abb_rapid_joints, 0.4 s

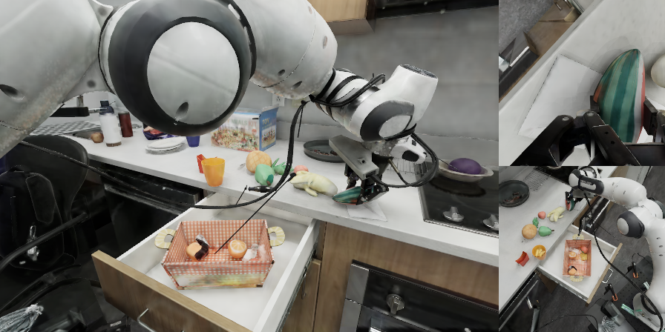R joints -17 53 8 -62 14 120 8, 797 -99 230, 17 29 -94, 41 85 34, 43. Camera 169 -334 556, 64 67 -36, 72 -69 -1
MoveAbsJ [-16.8,53.2,7.7,-61.8,14.1,120.5,7.6], vmax, fine, tool0;
g_MoveTo 43.1;

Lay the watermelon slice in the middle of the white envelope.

MoveAbsJ [-16.7,53.7,7.5,-61.7,13.8,122.5,7.5], vmax, fine, tool0;
g_MoveTo 9.8;
